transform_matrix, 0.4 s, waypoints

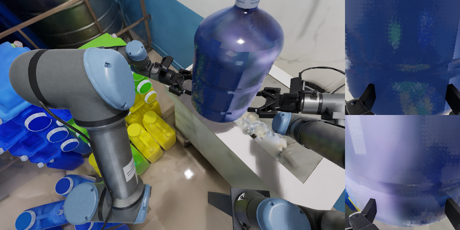R 418 -276 570, 26 86 -45, 92 -36 -16, 88. L 494 -49 551, -32 -95 -8, -94 30 16, 88. Camera 71 -1 1156, 41 7 -91, 7 -100 -4
right matrix: 0.294 0.919 0.261 0.418 0.369 -0.361 0.856 -0.276 0.881 -0.156 -0.446 0.570; gripper: 0.088
left matrix: 0.123 -0.941 -0.315 0.494 -0.122 0.301 -0.946 -0.049 0.985 0.155 -0.078 0.551; gripper: 0.088

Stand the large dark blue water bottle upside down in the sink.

right matrix: 0.366 0.888 0.278 0.425 0.307 -0.397 0.865 -0.295 0.878 -0.232 -0.418 0.633
left matrix: 0.225 -0.909 -0.350 0.504 -0.079 0.341 -0.937 -0.074 0.971 0.239 0.004 0.597
